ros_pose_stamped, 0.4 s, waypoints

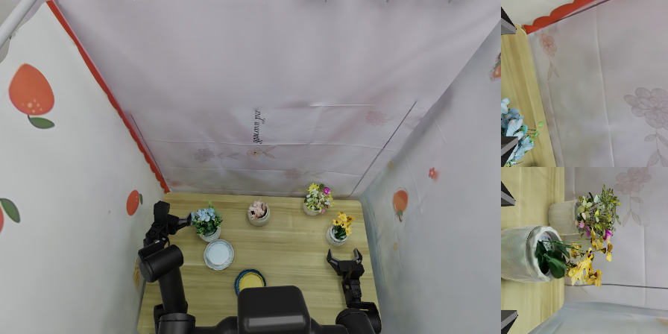R 348 -372 68, 97 0 -23, 0 -100 0, 105. L 465 331 247, 80 -21 -56, -27 -96 -1, 107. Camera 59 47 1329, 49 -1 -87, -1 -100 1
right_pose: {position: {x: 0.3478, y: -0.3722, z: 0.0675}, orientation: {x: 0.783, y: 0.000, z: 0.622, w: 0.002}}
right_gripper: {position: 0.1054}
left_pose: {position: {x: 0.4649, y: 0.3305, z: 0.2472}, orientation: {x: 0.875, y: -0.122, z: 0.465, w: 0.057}}
left_gripper: {position: 0.1066}

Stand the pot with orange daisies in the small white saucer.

right_pose: {position: {x: 0.4255, y: -0.3690, z: 0.0554}, orientation: {x: 0.782, y: 0.001, z: 0.623, w: 0.002}}
right_gripper: {position: 0.1062}
